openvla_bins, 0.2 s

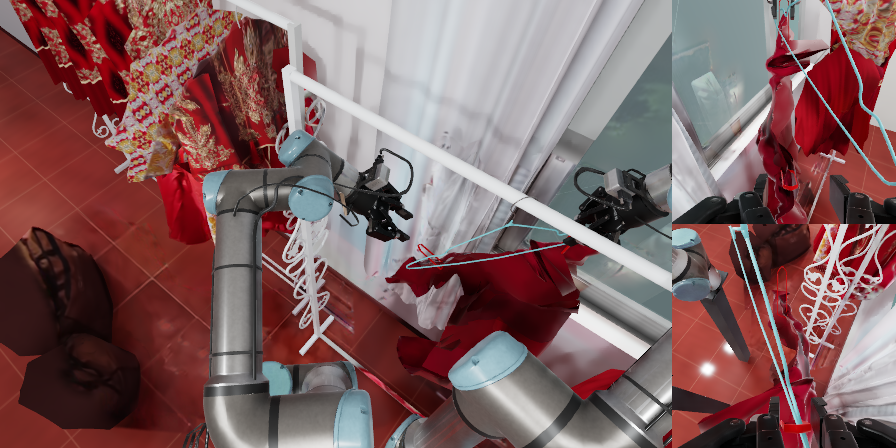R 476 21 869, -42 41 81, 22 -82 53, 29. L 153 6 947, 75 49 44, -22 81 -54, 54. Camera 2360, 0 -55 -83

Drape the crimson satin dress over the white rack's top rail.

137 127 128 129 132 127 1 120 125 124 128 125 127 158
